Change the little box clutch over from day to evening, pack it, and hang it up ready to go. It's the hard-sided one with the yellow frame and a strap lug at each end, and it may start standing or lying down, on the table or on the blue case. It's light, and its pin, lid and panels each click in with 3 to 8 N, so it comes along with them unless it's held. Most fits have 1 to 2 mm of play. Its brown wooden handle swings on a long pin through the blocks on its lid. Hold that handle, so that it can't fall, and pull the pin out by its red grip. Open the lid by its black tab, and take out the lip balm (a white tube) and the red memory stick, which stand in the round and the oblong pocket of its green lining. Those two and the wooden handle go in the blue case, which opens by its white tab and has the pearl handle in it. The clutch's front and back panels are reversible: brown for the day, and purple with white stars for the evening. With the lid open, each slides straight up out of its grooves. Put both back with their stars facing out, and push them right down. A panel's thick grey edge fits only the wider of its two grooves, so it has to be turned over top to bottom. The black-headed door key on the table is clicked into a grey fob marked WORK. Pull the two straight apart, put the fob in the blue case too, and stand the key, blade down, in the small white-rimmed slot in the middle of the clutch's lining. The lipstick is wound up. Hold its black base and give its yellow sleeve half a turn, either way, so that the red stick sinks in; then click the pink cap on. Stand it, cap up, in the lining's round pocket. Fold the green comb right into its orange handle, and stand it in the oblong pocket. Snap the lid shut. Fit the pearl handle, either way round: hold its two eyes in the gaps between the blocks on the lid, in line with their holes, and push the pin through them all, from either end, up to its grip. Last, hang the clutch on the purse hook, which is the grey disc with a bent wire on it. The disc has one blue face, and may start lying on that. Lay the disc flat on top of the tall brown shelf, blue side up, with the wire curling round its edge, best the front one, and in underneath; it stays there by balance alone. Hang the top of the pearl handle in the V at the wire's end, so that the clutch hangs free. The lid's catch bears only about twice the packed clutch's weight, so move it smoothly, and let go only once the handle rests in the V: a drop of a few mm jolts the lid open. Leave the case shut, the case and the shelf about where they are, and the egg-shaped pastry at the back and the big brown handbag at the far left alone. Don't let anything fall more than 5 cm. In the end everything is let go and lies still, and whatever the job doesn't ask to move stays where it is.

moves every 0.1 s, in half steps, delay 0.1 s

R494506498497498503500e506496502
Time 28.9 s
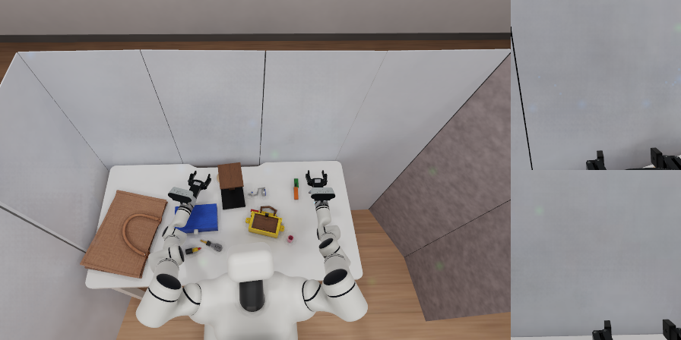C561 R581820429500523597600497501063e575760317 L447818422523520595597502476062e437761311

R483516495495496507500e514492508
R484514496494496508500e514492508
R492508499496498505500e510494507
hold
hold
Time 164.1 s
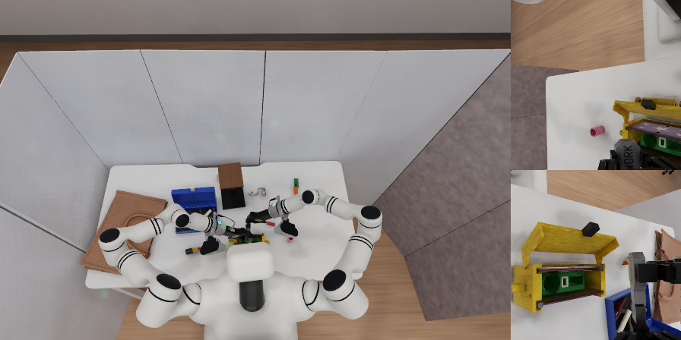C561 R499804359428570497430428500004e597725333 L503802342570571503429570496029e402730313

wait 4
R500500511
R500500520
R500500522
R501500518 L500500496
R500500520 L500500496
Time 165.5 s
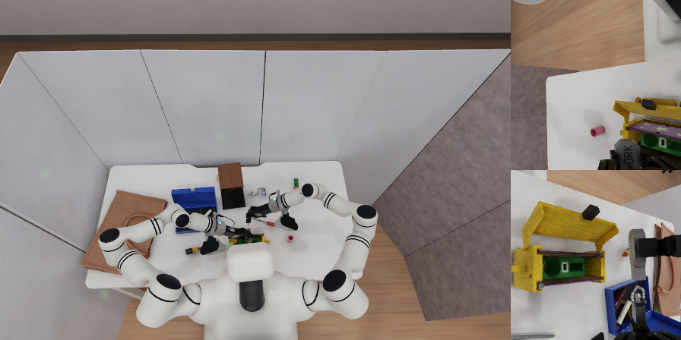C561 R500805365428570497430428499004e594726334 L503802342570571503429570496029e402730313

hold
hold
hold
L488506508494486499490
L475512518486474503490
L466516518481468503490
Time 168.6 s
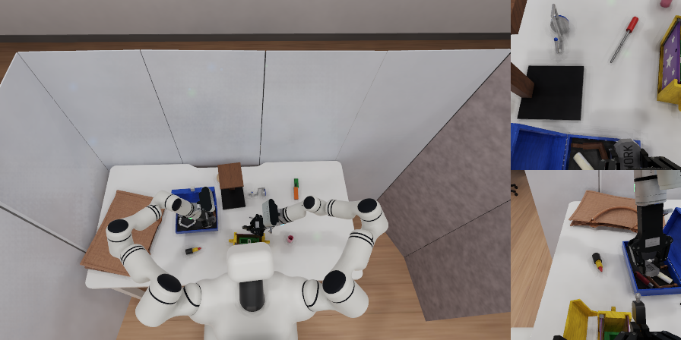C561 R501808352429571496494499600004e595716336 L459830369531594514526505404029e406727319

R503500503 L489524506490484502490
L495522502494492499490
L500520500
L503518499
L501518498500498500490
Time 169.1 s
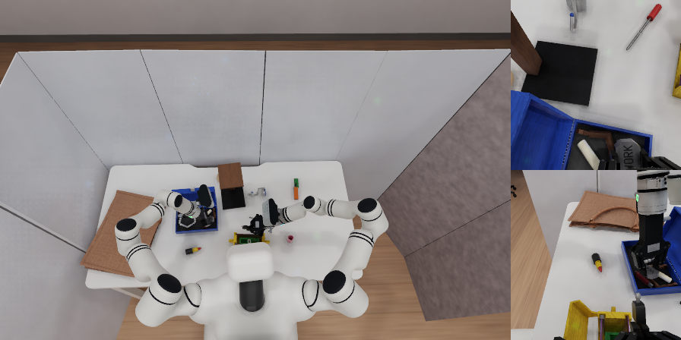C561 R501808352429571497495500600004e595716336 L457836371529595511535500406029e411731321

L501516498
L499516497
L499516497497498501490
L499510497
L502506496
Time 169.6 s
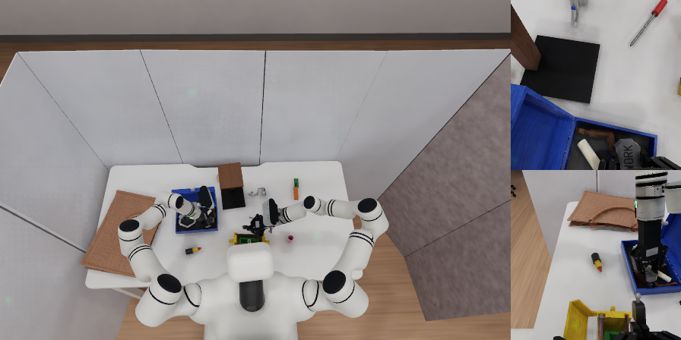C561 R501808352430571497495500600004e595716336 L457839371529595511536500407029e412733321

hold
hold
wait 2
L500500500500500500514
L500500500500500500509
L500500500500500500506
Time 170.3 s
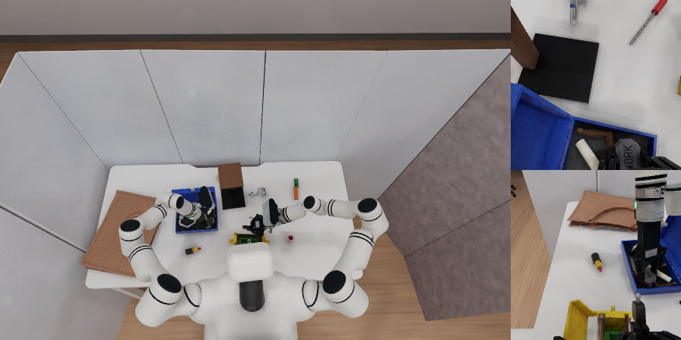C561 R501808352430571497495500600004e595716336 L457839371529595511536500407034e412733321

hold
hold
hold
L495456491501502498500
L489412485502504494500
L514398478504510484500
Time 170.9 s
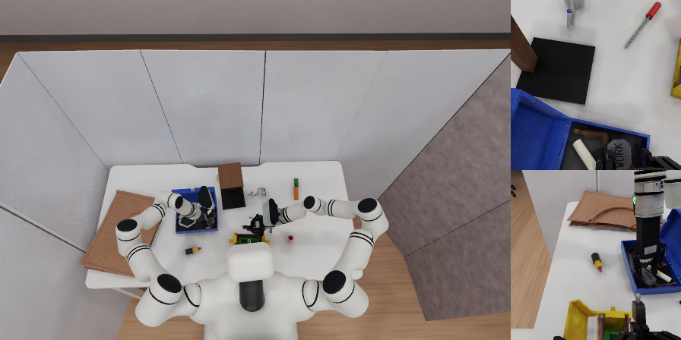C561 R501808352430571497495500600004e595716336 L457834370530595511535500406038e410731320

L543406466506514476500
L564412458505518472500
L563412459505518472500
L563412459504518471500
L563412459505518472500
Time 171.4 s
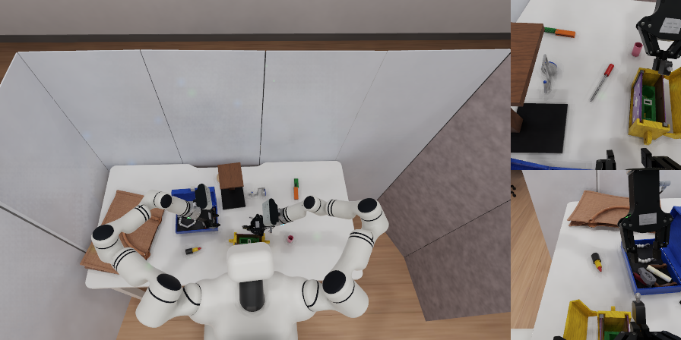C561 R501808352430571497495500600004e595716336 L471809361552585509520498402038e399722313

L563414459505518472500
L566414458505518472500
L550456475501510483486
L531496489501504494486
L524510495501502498492
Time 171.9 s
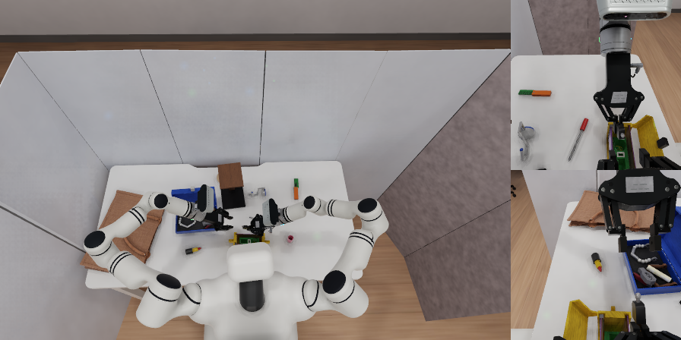C561 R501808352430571497495500600004e595716336 L486792353569572504506499400029e396722309

L523506497
L520504498
L518504499502502496500
L515504500
L513506499
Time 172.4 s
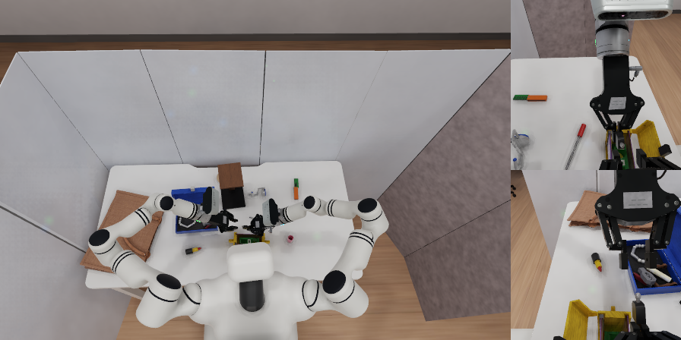C561 R501808352430571497495500600004e595716336 L491794352570571503505500400025e398724311

L513506499
L509502499
L504498500
hold
hold
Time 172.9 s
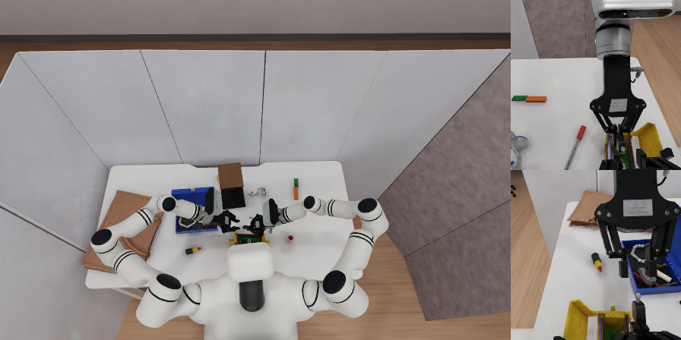C561 R501808352430571497495500600004e595716336 L492795352570571503505500400025e399725311

L514512502
L525522502
L526522500
L521516502
L516514503
L513512501
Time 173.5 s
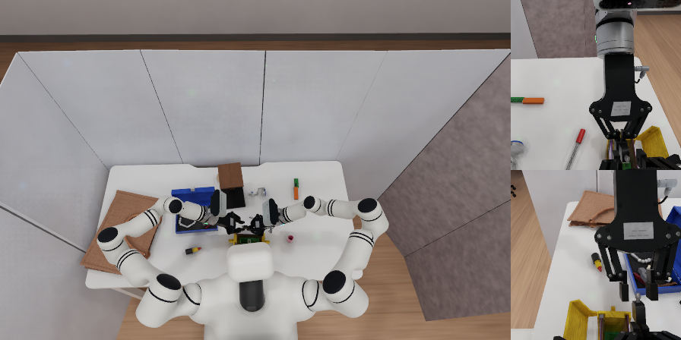C561 R501808352430571497495500600004e595716336 L497799352571571503505500400025e402728313

L511512500
L510512502
L510510502
L512510503
L508506501
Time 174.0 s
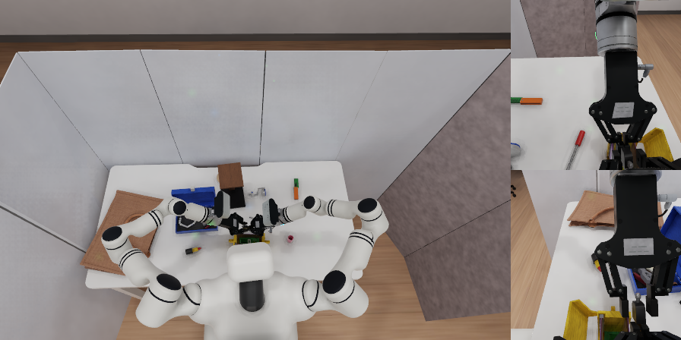C561 R501808352430571497495500600004e595716336 L500802352571571503505500400025e403730315

hold
hold
L499500502500500500476
L499500502500500500476
L499500502500498500487
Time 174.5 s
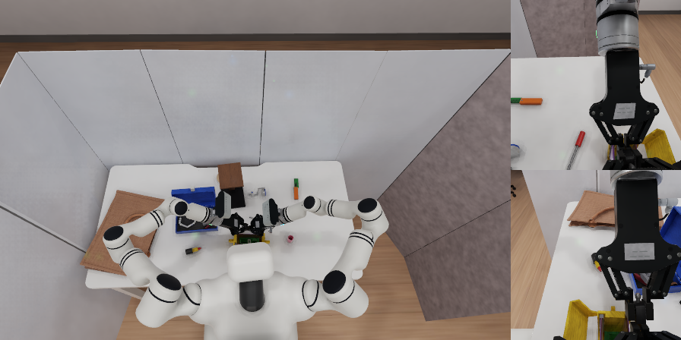C561 R501808352430571497495500600004e595716336 L501803352571571503505500400012e404731315

L500500500500500500491
L500500500500500500491
L500500500498500499491
hold
hold
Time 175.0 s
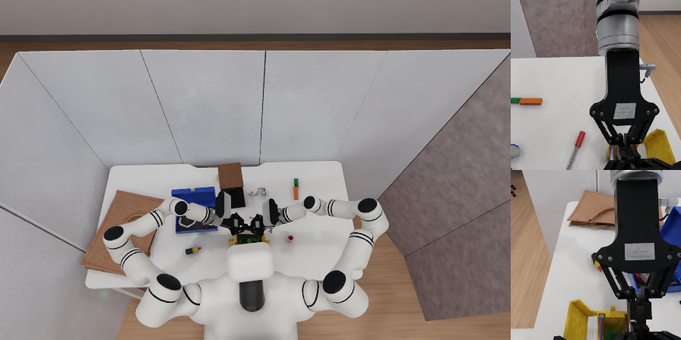C561 R501808352430571497495500600004e595716336 L501803352571571503505500400009e404731315

hold
hold
R500500500500500500516
R500500500500500500516
R500500500500500500512
hold
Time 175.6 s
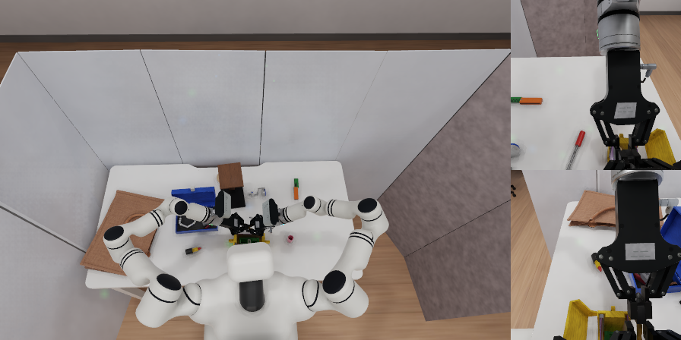C561 R501808352430571497495500600017e596715336 L501803353571571503505499400010e404731315

hold
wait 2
R523482501
R548464501
R557460505
R561494500500504500500 L501504498505508504491
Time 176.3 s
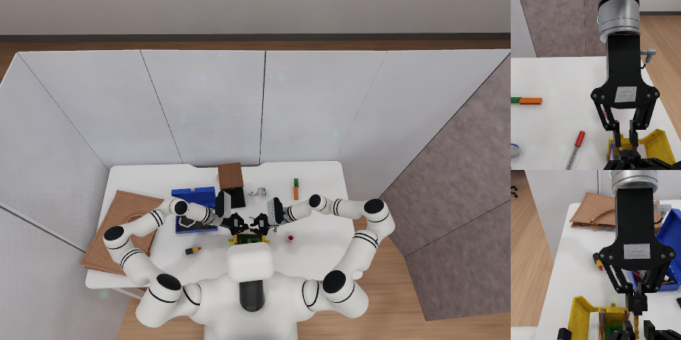C561 R506804352429571496495500600018e600713333 L501803352571571503505499400010e405731316

R563524494 L501506498508518508491
R565540486498504499500 L502506496509522510491
R560542491498506499500 L502506496507520509491
R561546489497506501500 L502506496509522510491
R561548489 L501508498509522510491
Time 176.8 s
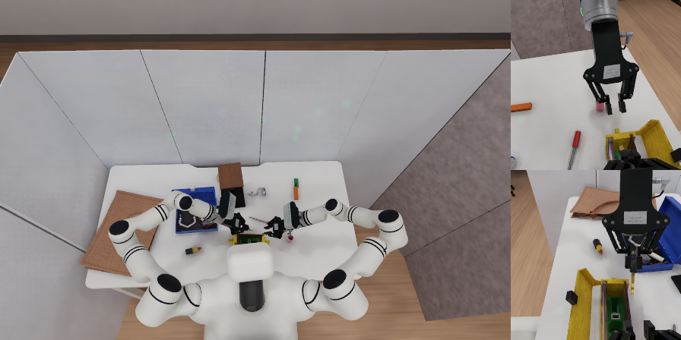C561 R521809350429570499497499600018e609716326 L501804352566575497489506401010e408729320

R539534490 L503504499505514504491
R535532489497504501500 L501504498505512504491
R544538488 L500508496508518508491
R556552485498506499500 L502506496509522510491
R513556490 L502508496509524510491
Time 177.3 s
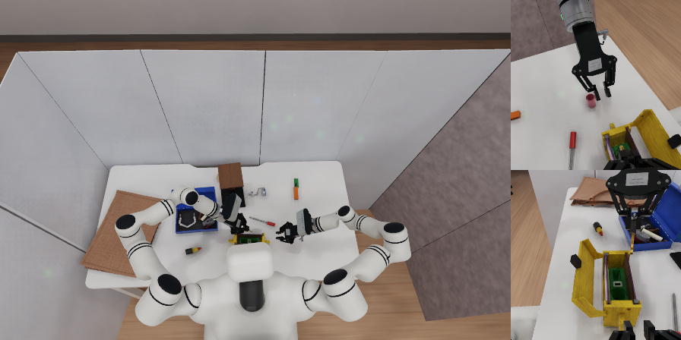C561 R534819348429570500499499600018e613724319 L501805351560579492473511404010e413728324

R475560492 L503508497511526511491
R461548494 L502508496507520509491
R478526495 L502506496509524510491
R492508499 L501510498512530514491
L503510497513532514491
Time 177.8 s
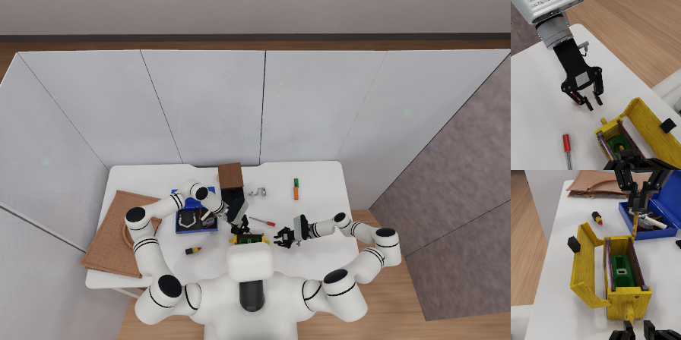C561 R531829347428570501501500600018e610732318 L501807350550586486451515414010e420725330

L504508495514532513491
L502510494512532512491
L502510496512532514491
L502510496513532514491
L503508497513534514491
